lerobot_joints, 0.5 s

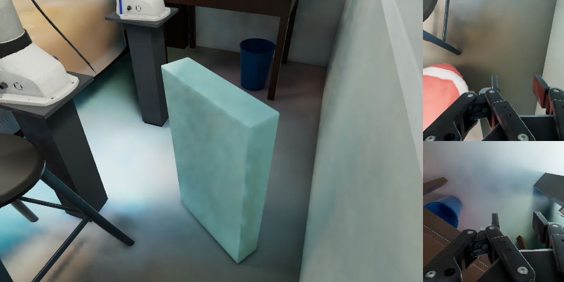R joints -77 -71 -60 -142 -57 86 -58, -354 -460 832, -2 3 -100, 76 65 0, 43. L joints 50 -17 72 -127 32 115 9, -330 692 814, -17 -13 -98, -98 -10 18, 44. Camera -727 825 1011, 23 -70 -67, -95 -32 1
{"right_j1.pos": -76.6, "right_j2.pos": -71.4, "right_j3.pos": -59.5, "right_j4.pos": -142.2, "right_j5.pos": -56.7, "right_j6.pos": 86.2, "right_j7.pos": -58.0, "right_grip.pos": 49, "left_j1.pos": 49.6, "left_j2.pos": -17.4, "left_j3.pos": 71.8, "left_j4.pos": -126.7, "left_j5.pos": 32.0, "left_j6.pos": 115.3, "left_j7.pos": 9.3, "left_grip.pos": 50}

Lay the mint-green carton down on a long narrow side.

{"right_j1.pos": -89.2, "right_j2.pos": -77.6, "right_j3.pos": -64.5, "right_j4.pos": -145.1, "right_j5.pos": -66.9, "right_j6.pos": 84.8, "right_j7.pos": -71.2, "right_grip.pos": 50, "left_j1.pos": 23.2, "left_j2.pos": -13.9, "left_j3.pos": 107.7, "left_j4.pos": -119.7, "left_j5.pos": 32.8, "left_j6.pos": 116.3, "left_j7.pos": 7.2, "left_grip.pos": 50}
